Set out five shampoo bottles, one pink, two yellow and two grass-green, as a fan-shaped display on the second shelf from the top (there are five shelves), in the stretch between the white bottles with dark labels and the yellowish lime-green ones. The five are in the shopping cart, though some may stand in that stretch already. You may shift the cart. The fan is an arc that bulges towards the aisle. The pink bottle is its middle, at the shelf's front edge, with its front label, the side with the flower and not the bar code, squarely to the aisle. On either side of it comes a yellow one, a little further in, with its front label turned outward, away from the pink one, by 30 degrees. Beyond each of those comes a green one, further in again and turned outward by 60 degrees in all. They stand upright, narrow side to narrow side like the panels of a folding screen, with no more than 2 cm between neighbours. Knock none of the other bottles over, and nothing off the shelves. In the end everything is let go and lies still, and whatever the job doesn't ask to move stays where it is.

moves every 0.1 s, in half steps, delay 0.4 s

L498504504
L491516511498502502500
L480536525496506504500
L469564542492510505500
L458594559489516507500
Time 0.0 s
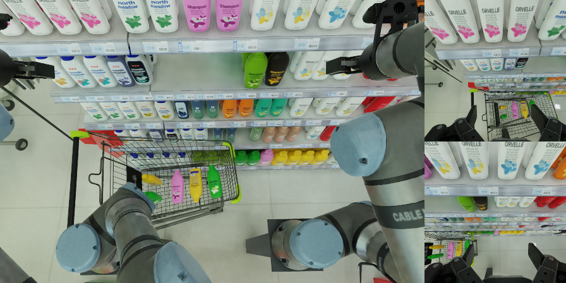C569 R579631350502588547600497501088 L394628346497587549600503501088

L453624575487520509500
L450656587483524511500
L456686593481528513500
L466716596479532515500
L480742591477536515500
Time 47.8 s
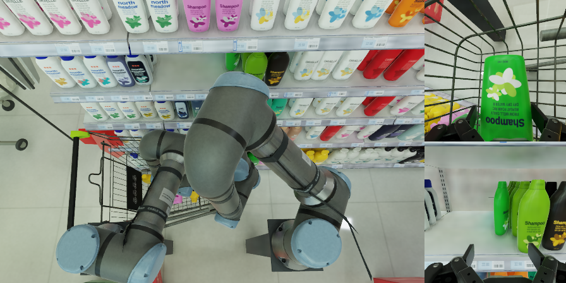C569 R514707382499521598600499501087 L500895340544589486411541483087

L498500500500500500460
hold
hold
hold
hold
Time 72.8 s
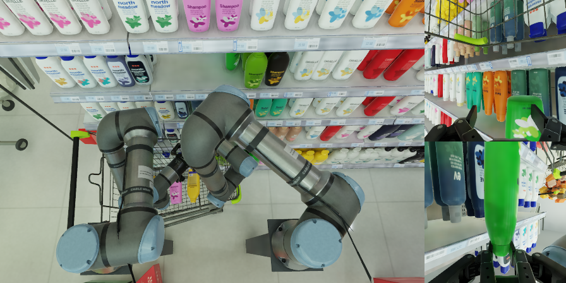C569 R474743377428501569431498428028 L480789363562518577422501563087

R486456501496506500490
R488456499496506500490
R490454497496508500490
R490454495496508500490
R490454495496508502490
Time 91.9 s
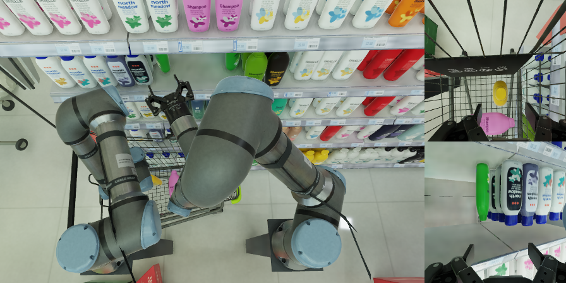C569 R454682381456501590410501456087 L400850345485599499491499600073

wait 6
L500512500498502502500
L502524500498504502500
L502534502496506502500
L506544498494506500500
L506548500494506500500
L506550500494506500500
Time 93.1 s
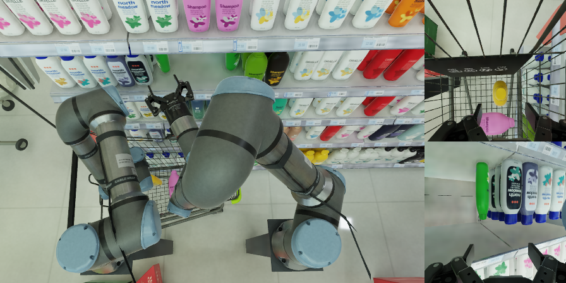C569 R454681381456501590410501456087 L400851345485599499491499600073

L506550500494506502500
L506550500494506502500
L502550498496506502500
L500550496
L498550496
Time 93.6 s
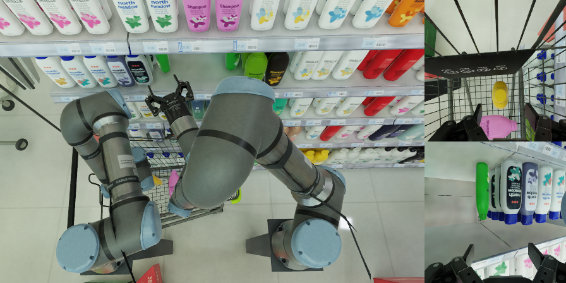C569 R454681381456501590410501456087 L400857346485599498494502600073

L496550494
L494550494
L494552494
L492552493
L494550494
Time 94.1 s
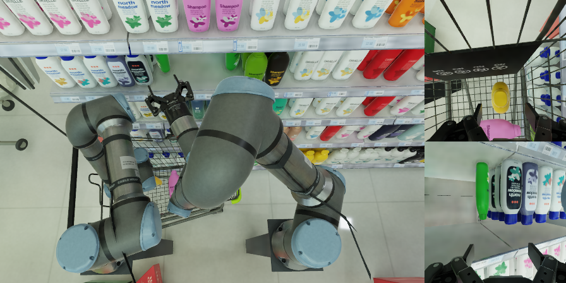C569 R454681381456501590410501456087 L401864346484599496497503600073

L494540496
L496528496
L498518496
L498512496
L500508496498500500460
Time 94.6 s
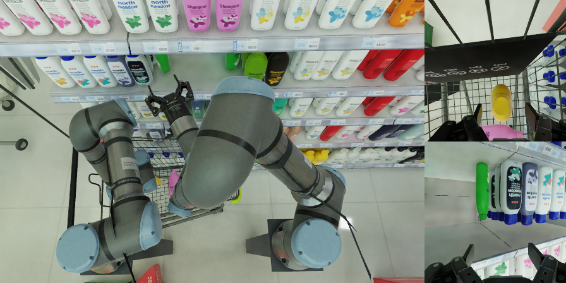C569 R454681381456501590410501456087 L400871346484599496497503600073

L500504496498500500460
L500502496498500500460
hold
L500498498500500500460
L500498500500500500460
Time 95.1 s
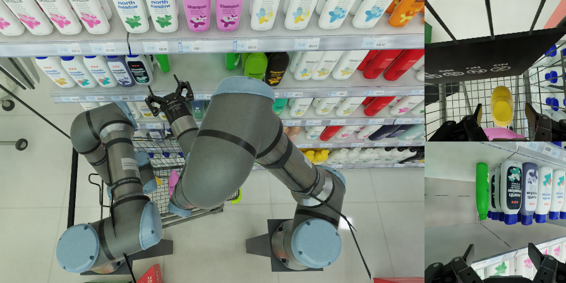C569 R454681381456501590410501456087 L399874346484599496497504600073

L500498500500500500462
L500498500500500500462
L500498502500500500462
hold
hold
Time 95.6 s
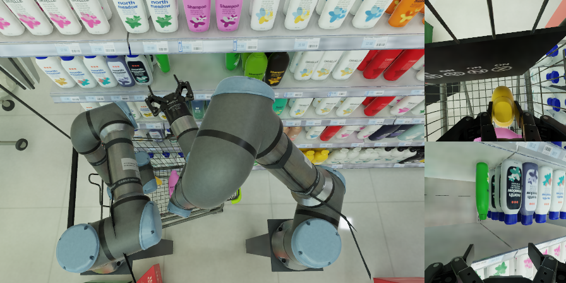C569 R454681381456501590410501456087 L399874345484599495497504600038

L500498504
hold
L502488500
L506478496
L511468493
L513460491
L515458491
L515456489
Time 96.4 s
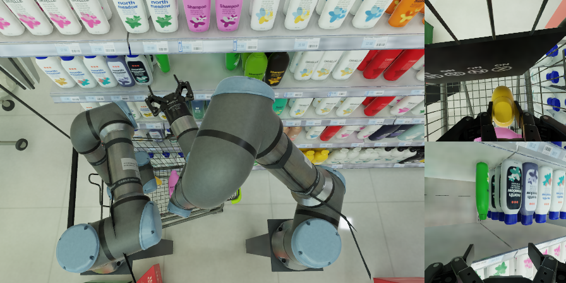C569 R454681381456501590410501456087 L399874345484599495497504600038

L515454489
L515454489
L511464493
L512464493
L513464491
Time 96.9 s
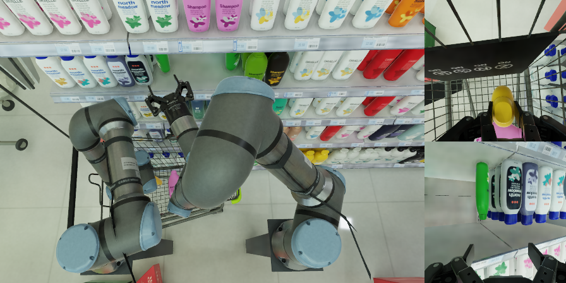C569 R454681381456501590410501456087 L401868344484599495497504600038

L515462489
L517458489
L517456487
L517456487
L515462489
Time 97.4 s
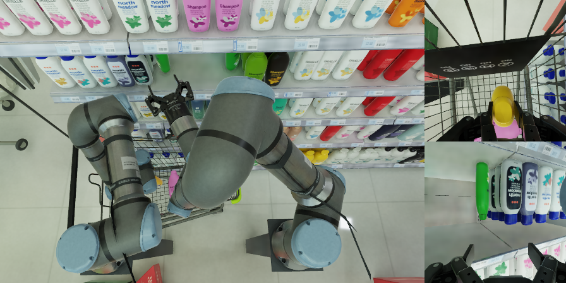C569 R454681381456501590410501456087 L403862343484599495497504600038

L511474493
L506484494
L504492498
L502496498
hold
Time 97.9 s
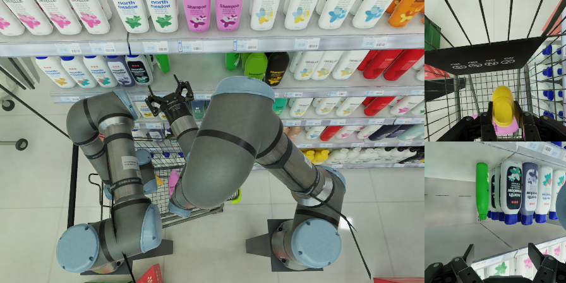C569 R454681381456501590410501456087 L405856341484599495497504600038

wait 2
R500512496509498493492 L504490504500488498490
R501522492517496485492 L505478508500478494490
R501532490522494477492 L507470511500468494490
R501538486528492474490 L509464511501462492490
R501542486530490470500 L509460511501458492490
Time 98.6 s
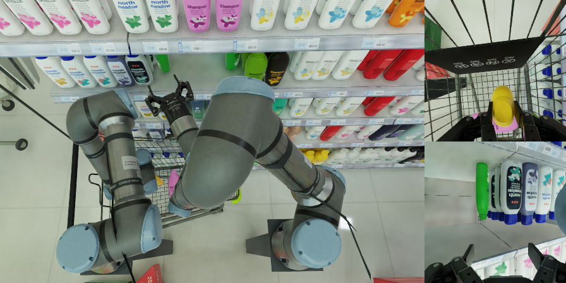C569 R454681381456501590410501456087 L406854340484599495497504600038

R501542486530490470500 L509460511501458492490
R501544484532490470500 L509458511501456492490
R499544484532492470500 L509456509499454492490
R499542484530492470500 L509456509499456492490
R499544484532492470500 L510456507499456492490
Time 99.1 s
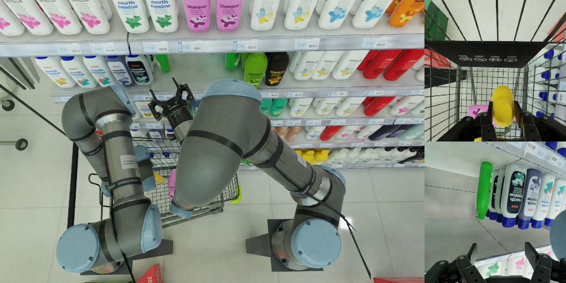C569 R454686379453496588413516454079 L407850342488599493481504598038

R501544484532492468500 L512454507497456492490
R501544484532490470500 L512456505496456494490
R501544484532490470500 L512456503496456494490
R501546484532490470500 L512456503496456494490
R501544484530492470500 L512456503496458494490
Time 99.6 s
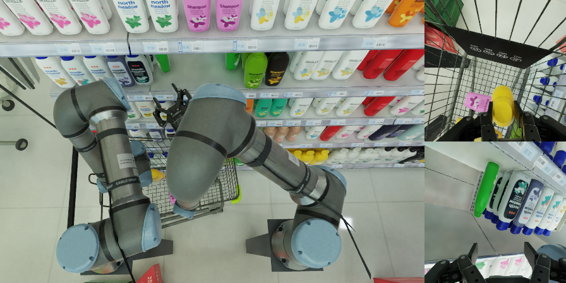C569 R454692377448490585419537455077 L409843343493599491460506591038

R501544484530492470500 L512456501496458494490
R501546484532492468500 L512454501494458494490
R499544484530492470500 L512456501494458494490
R499544484532490470500 L512456499494458494490
R499546484532490468500 L512456499494458496490
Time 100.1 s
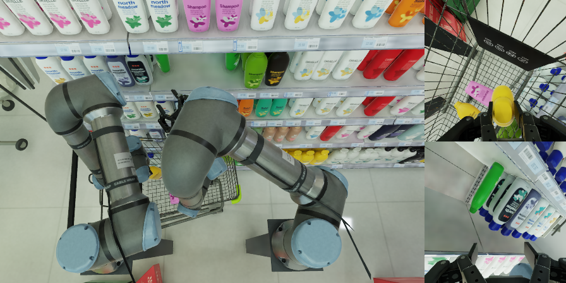C569 R455699375442485580429556459077 L411836344499599489440509580038

R501544484532490470500 L512456499494460496490
R501546484532490470500 L512456497494460496490
R501546482532490468500 L514456497492458495490
R501544484530492470500 L514456495492460495490
R501546484532492470500 L514456495492460495490
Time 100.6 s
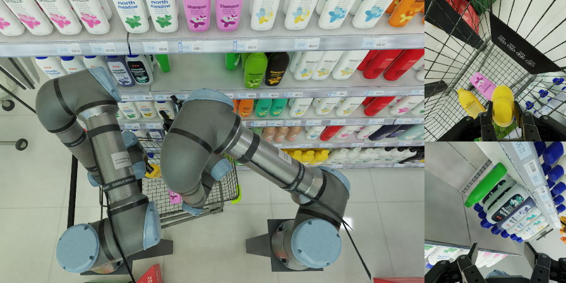C569 R454705372435482574441573466077 L413830344505599486425512565038

R501546484532492470500 L514456495492460495490
R501544484532492470500 L514458495492460495490
R499546484532490470500 L514456493492460495490
R499546482532490468500 L514456493492460495490
R499546484530490470500 L514458493492462495490
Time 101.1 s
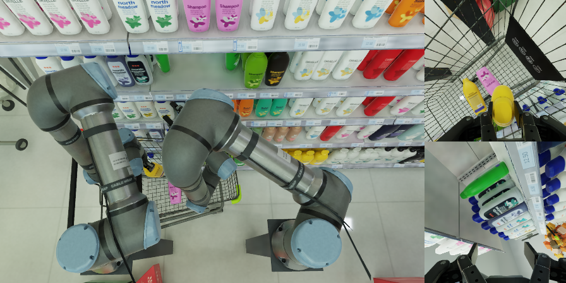C569 R455712370429481568455586477077 L415823344510598484413516547038

R501546482530490468500 L514458493490460495490
R501546482532490468500 L516456495490460495490
R501540486526492474500 L512464497490466497490
R501540486528492474500 L514464505490466497490
R501542486528492474500 L511466511490466497490
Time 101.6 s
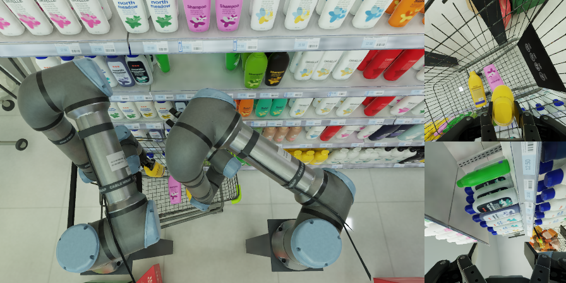C569 R454718367423482561470595490077 L417816343515597483406519528038

R501544486528492472500 L513466517490464497490
R501546484530492470500 L513464521488462497490
R501548484532492470500 L513462523488462497490
R501546484530492470500 L513462523488462497490
R501548484532492470500 L513460523488462497490
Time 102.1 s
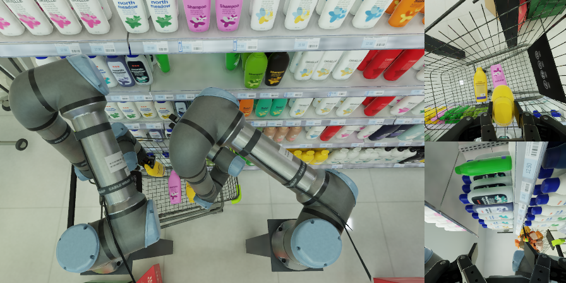C569 R455724365418485555485599504077 L419811343520596482403522509038

R501548484532490468500 L513460523488462497490
R501546484530490470500 L513462523488464497490
R501548484530490468500 L513460523488464497490
R501548484532490468500 L513460521486464497490
R499546484530492470500 L513460521488466497490
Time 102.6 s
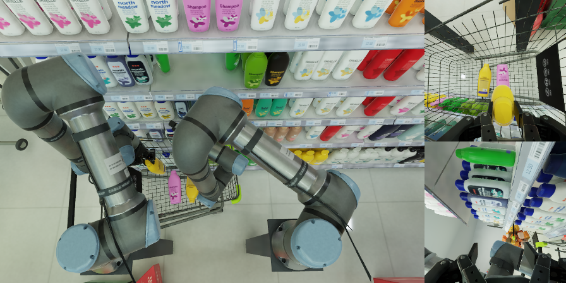C569 R455731363414489550499598520077 L421805346525595480403523488038

R501548484532492470500 L513458519486466499490
R501548484532490470500 L515458519486466499490
R501548484530490470500 L513458519486468499490
R501548484530490468500 L515458519486466499490
R501548484530490468500 L515458517486466499490
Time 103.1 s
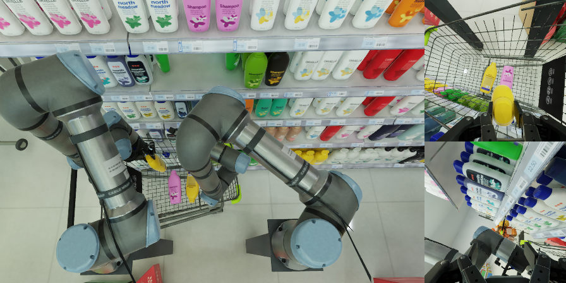C569 R455738360410496544513592536077 L423799349530593479408523469038

R501548484530492470500 L513458517486468499490
R501548482530492470500 L513458517486468499490
R503550482532490468500 L513456517486468497490
R503548482530490470500 L513458515486470497490
R501550482532490468500 L513456515486470499490
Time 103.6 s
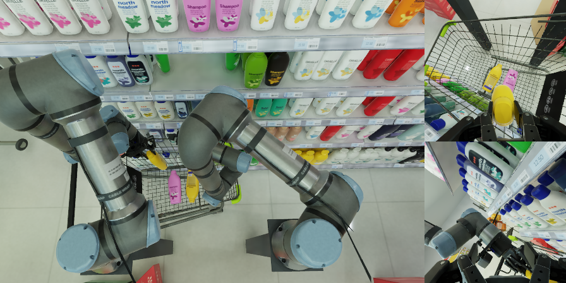C569 R455744358408504539525582551077 L425793351534592478415520452038

R503550484532490468500 L513456515486470499490
R503548484530492470500 L513456515486470499490
R501548482530490468500 L513456513486470499490
R501548482530490468500 L515456513484470499490
R503548484530492470500 L513456513484472499490
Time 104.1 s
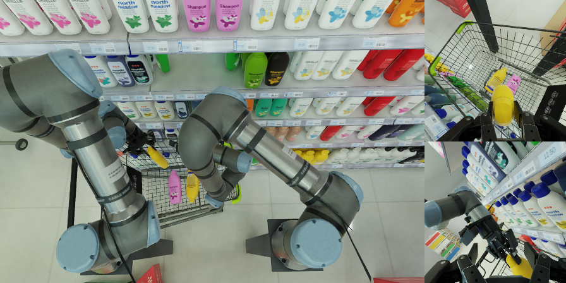C569 R455751356408512537534568565077 L427786354538590477424516437038

R503548484530492470500 L513456511484472499490
R503548484530492470500 L513456511484472499490
R503546484530492470500 L513458511486474499490
R503538488524492475500 L511466509488478499490
R503534488522494477500 L509468509490480499490
